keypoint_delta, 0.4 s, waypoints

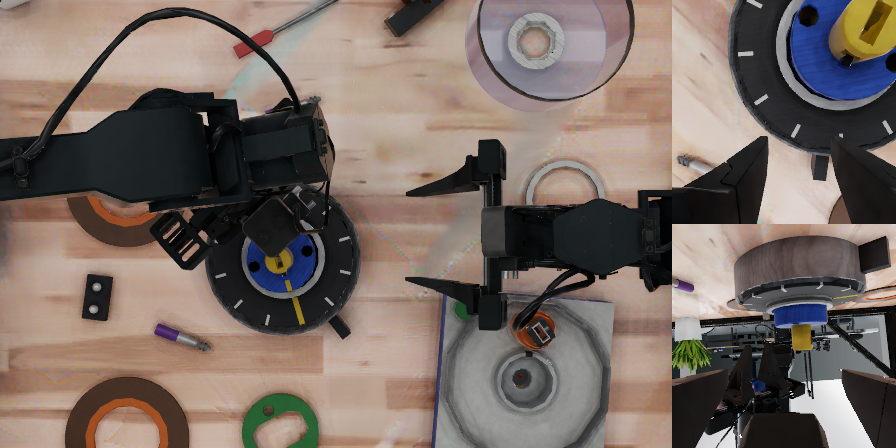R 84 727 -11, -94 35 -1, -1 -7 -100, 80. L -78 745 30, 17 98 -11, -73 5 -69, 33. Camera 856, 0 100 0, 100 0 0

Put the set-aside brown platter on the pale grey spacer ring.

R500500500500500505500500496 L421559532453505518489505531
